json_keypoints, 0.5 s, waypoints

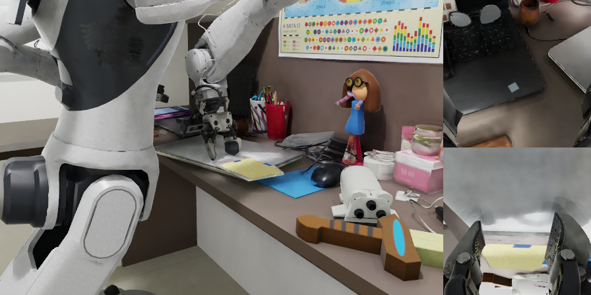R 242 -29 34, 3 -26 -97, 99 11 0, 63. L 249 349 142, 92 -27 -28, -28 -96 -1, 120. Camera -280 -885 337, 50 82 -27, 86 -52 0
{"right": {"points": [238.9, 1.9, 150.1, 200.7, -33.7, 34.3, 283.3, -24.5, 34.1]}, "left": {"points": [139.0, 381.5, 175.7, 229.8, 282.1, 141.2, 269.1, 416.7, 141.9]}}

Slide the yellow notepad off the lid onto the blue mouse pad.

{"right": {"points": [247.1, -40.8, 153.5, 207.5, -66.3, 35.5, 290.7, -58.4, 35.4]}}
